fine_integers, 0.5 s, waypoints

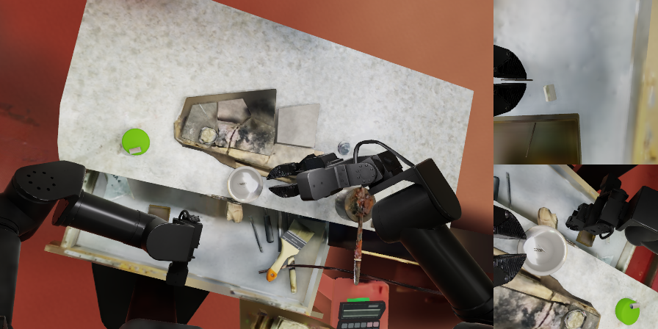R 331 -170 114, -22 45 -87, 89 45 0, 17. L 159 -18 -211, 0 0 -100, 1 100 0, 5. Camera 297 73 860, 8 -22 -97, 22 -95 23
33117,-17003,11355,-14020,-22748,-3737,1740,15854,-1779,-21088,-105,-31407,-37,485

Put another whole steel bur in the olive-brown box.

33123,-16997,11379,-14005,-22743,-3722,1772,15725,-1834,-18492,-54,-31377,-58,0
